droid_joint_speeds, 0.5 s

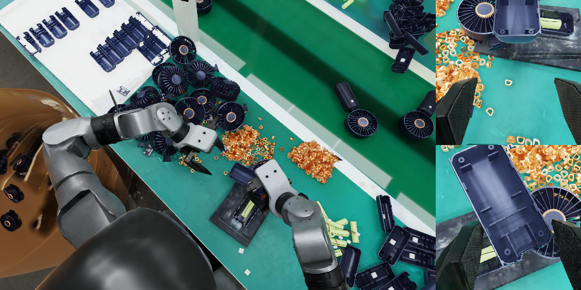R joints -59 -42 42 -18 43 67 31, 266 -1 96, 13 61 -78, 97 -23 -1, 54. L joints -17 72 -15 -23 -38 28 -52, 235 112 100, 20 -74 -65, -96 -27 2, 65. Camera 117 -10 708, 23 23 -95, 70 -72 0

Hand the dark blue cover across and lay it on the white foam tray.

[0.00, 0.01, 0.00, 0.00, 0.00, 0.01, 0.00, 0.81, 0.00, 0.00, 0.00, 0.00, 0.00, 0.00, 0.00, 0.20]
